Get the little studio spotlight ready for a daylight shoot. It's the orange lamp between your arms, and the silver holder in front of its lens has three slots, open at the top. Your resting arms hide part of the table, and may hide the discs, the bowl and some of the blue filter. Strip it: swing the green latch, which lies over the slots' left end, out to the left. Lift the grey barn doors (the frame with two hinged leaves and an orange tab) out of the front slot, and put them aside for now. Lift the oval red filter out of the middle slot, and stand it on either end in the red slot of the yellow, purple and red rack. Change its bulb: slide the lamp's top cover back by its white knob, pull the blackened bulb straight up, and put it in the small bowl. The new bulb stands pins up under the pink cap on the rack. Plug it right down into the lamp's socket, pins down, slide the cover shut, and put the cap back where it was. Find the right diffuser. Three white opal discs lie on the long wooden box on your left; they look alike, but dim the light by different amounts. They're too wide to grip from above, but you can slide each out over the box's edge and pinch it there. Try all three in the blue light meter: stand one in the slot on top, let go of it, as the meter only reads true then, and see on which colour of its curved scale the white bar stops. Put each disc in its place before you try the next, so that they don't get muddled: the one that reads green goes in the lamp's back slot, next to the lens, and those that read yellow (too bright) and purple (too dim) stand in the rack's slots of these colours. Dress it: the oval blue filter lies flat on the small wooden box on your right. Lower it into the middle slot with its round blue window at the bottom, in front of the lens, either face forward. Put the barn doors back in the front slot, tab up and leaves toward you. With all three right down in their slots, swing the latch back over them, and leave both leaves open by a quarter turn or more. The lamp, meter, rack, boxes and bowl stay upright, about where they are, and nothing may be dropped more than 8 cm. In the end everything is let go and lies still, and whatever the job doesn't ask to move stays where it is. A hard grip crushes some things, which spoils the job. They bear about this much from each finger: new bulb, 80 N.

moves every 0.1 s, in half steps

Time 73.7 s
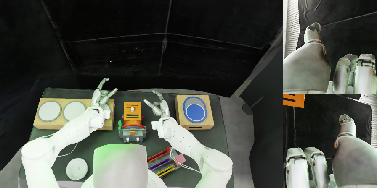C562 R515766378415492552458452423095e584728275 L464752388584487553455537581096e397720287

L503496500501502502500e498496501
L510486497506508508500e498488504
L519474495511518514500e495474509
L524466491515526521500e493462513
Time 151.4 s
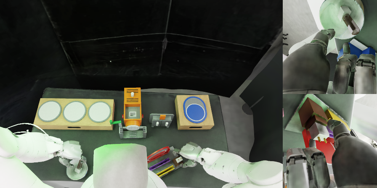C562 R558788296477596488542499409034e604672255 L421777290493597477586518548034e393653277

R500500500500500500460
R500500500500498500480
R500500500500500500484
R500500500500500500484
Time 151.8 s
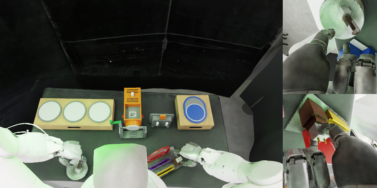C562 R558788296477596488542499409019e604672255 L421777290493597477586518548034e393653277

R500500500500500500484
R500488500
R500476500
R500470500
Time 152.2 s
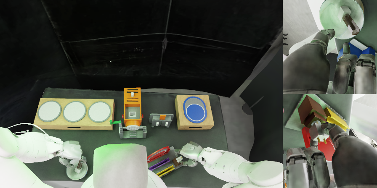C562 R558784296477596488542499409019e603669255 L421777290493597477586518548034e393653277

R500470500
R500472500e477464513
R500476500e474464521
R500476500
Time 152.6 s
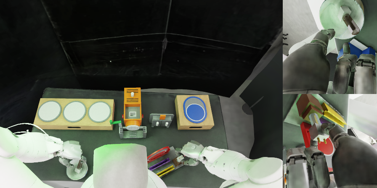C562 R558779296477596488542499409019e600663256 L421777290493597477586518548034e393653277

R501474502
R501472502e473466511
R500472500e467462516
R500472500
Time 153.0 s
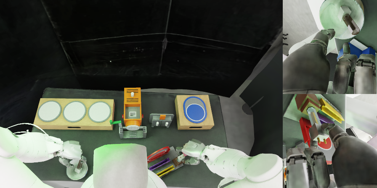C562 R558773296477596488542499409020e595656258 L421777290493597477586518548034e393653277

R500474500
R500488500
Re487494513
Re489496514
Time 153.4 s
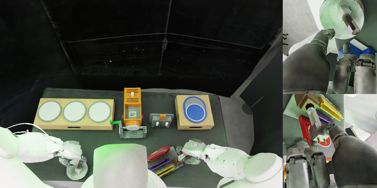C562 R558771297477596488542499409020e593653257 L421777290493597477586518548034e393653277

hold
hold
hold
R483484524512490506490e508504494
R450446574539468513490e525516477
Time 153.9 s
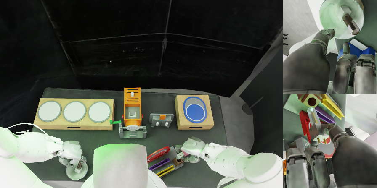C562 R557769298476597490545502411020e593653257 L421777290493597477586518548034e393653277

R429410606559454516490e535526467
R446418585551466512490e529522472
R478462536522486505490e513510487
R495494507
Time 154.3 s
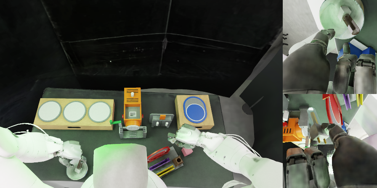C562 R546755315468594514563533429020e598657252 L421777290493597477586518548034e393653277

hold
hold
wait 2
R494496502503498500490e500500500
R478486510507492502490e503506500
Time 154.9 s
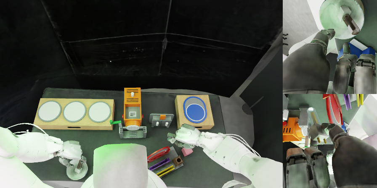C562 R545755315467593515564534431020e598658252 L421777290493597477586518548034e393653277

R457472520514486504490e508514501
R439460524522480508490e511520501
R427444528529476510490e514524501
R423430532533474509490e516528500
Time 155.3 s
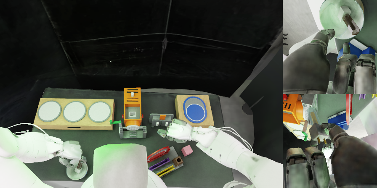C562 R531744321459587525572548450020e601662253 L421777290493597477586518548034e393653277

R423416532539476510490e516530497
R430406531542478510490e516530497
R437398528544480510490e515530496
R448396524546482509490e515530493
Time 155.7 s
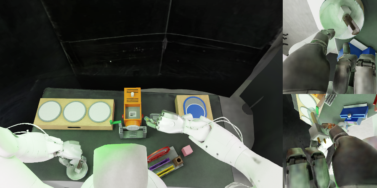C562 R518726327449575542574563476020e604667252 L421777290493597477586518548034e393653277

R458398518542486507490e514528491
R473406514536490507490e512524490
R482420510532494505490e511520491
R489440506527496504490e508516494
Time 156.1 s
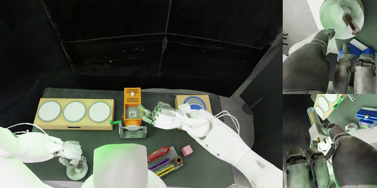C562 R511704330441557557572570504020e606673250 L421777290493597477586518548034e393653277

R495466504515498503490e505510496
R498488501e502504499
hold
hold
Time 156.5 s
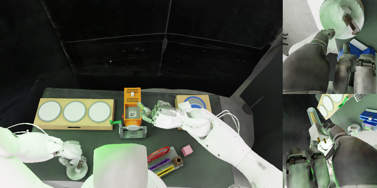C562 R510702330440554560571570507020e607674250 L421777290493597477586518548034e393653277

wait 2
L504502505498498501500e498504501
L514504517497494500500e495510504
L528506531493488498500e491518508
L544504542490482498500e488526510
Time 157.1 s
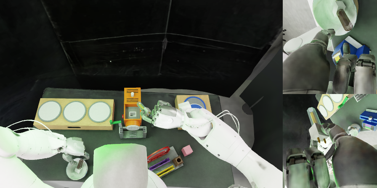C562 R510702330440554560571570507020e607674250 L425778296495596473582519553034e391656278

L559500547485476494500e484532508
L571490553480470488500e481540508
L583474554476468483500e479542506
L588456552471468477500e480542504
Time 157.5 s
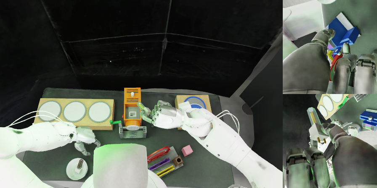C562 R510702330440554560571570507020e607674250 L441774307512590459571521567034e388664280

L590440551466468471500e478542502
L583424548465470467500e479542499
L573412546468474464500e481536495
L560408542471480464500e483532495
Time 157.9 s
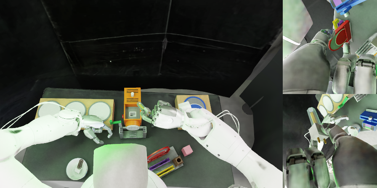C562 R510702330440554560571570507020e607674250 L458757318543571444561523576034e384672280

L542414536475484466500e486526496
L526432525481488474500e489520496
L513460516489494483500e493512498
L504486505495498494500e498506501
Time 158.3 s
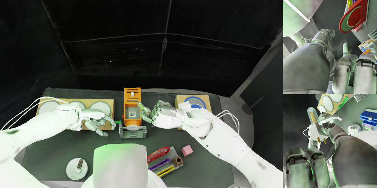C562 R510702330440554560571570507020e607674250 L463745322557556440560522577034e382675279

hold
hold
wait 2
L506498508497500500500e505502506
L523488522490496498500e515510519
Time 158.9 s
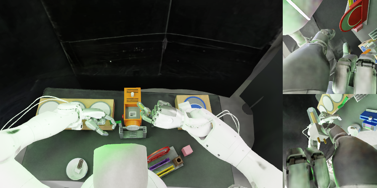C562 R510702330440554560571570507020e607674250 L465744324558554439559523577034e383677280

L547476539478494492500e526520533
L570464551469494487500e541532547
L590450553460494479500e550544552
L601436552455496470500e556556553
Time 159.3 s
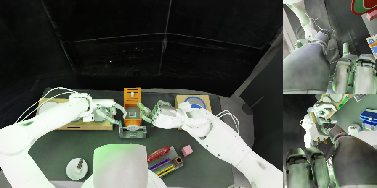C562 R510702330440554560571570507020e607674250 L480734335567529432559534573034e391684289

L601424545450500461500e560568549
L588418539448504455500e561572540
L567422535451506455500e558572530
L545432530458506457500e549564519
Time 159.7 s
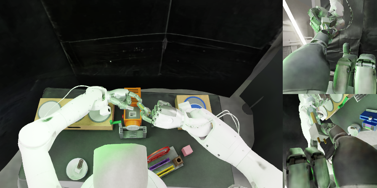C562 R510702330440554560571570507020e607674250 L497717344567481428573537558034e403698297

L525450524468504464500e539550510
L511474514480504478500e522532505
L504492505494502492500e508512501
hold
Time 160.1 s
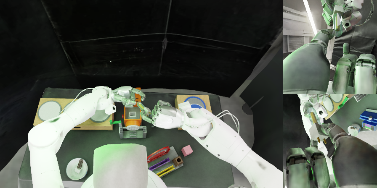C562 R510702330440554560571570507020e607674250 L499712346562464430578533552034e408704298

hold
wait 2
L502496496
L505494491500502503500
L505494491
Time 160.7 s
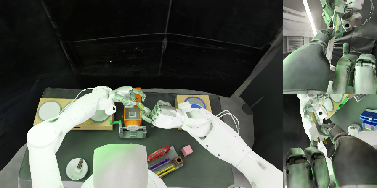C562 R510702330441554560571570507020e607674250 L500711345562464430579534552034e407703298

L505494491500502503500
L504496492e493512495
L504496492500502503500e493514495
L502500493
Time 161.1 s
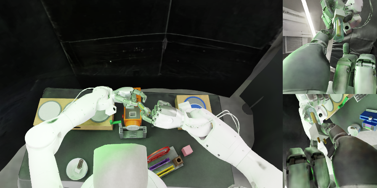C562 R510702330441554560571570507020e607674250 L501710343561465429579535551034e406704297

L503498495500502503500
L503498495
L503496495
L502498496
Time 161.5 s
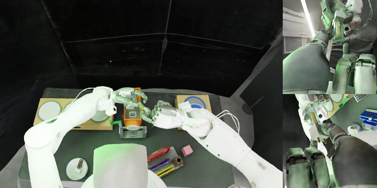C562 R510702330441554560571570507020e607674250 L501709342561466429579536550034e406703297

L502498496501502502505
L502498496501502502505
L503498495
L503498495500502503500
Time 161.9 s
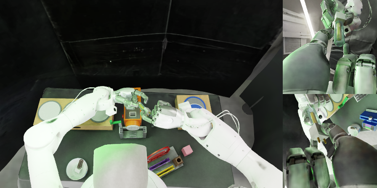C562 R510702330441554560571570507020e607674250 L502709341561467428579537549037e405703297

L503498495
L502496493
L503498495
L502498496500502503500
